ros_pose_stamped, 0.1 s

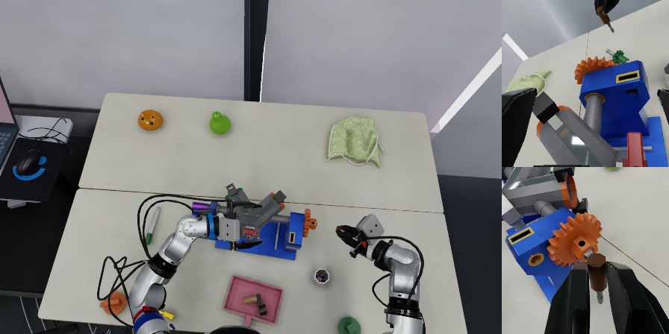R 345 -232 210, 56 70 -44, 75 -66 -10, 12. L 340 -23 239, 19 -95 -24, -88 -6 -47, 81. Camera 39 -18 1109, 47 3 -88, 6 -100 0
right_pose: {position: {x: 0.3452, y: -0.2321, z: 0.2099}, orientation: {x: -0.783, y: -0.325, z: -0.465, w: 0.256}}
right_gripper: {position: 0.0123}
left_pose: {position: {x: 0.3398, y: -0.0232, z: 0.2386}, orientation: {x: 0.466, y: -0.637, z: 0.558, w: 0.258}}
left_gripper: {position: 0.0813}

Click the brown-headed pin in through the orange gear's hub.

right_pose: {position: {x: 0.3603, y: -0.1975, z: 0.2293}, orientation: {x: -0.696, y: -0.349, z: -0.559, w: 0.285}}
right_gripper: {position: 0.0000}
left_pose: {position: {x: 0.3398, y: -0.0232, z: 0.2386}, orientation: {x: 0.466, y: -0.637, z: 0.558, w: 0.257}}
left_gripper: {position: 0.0818}
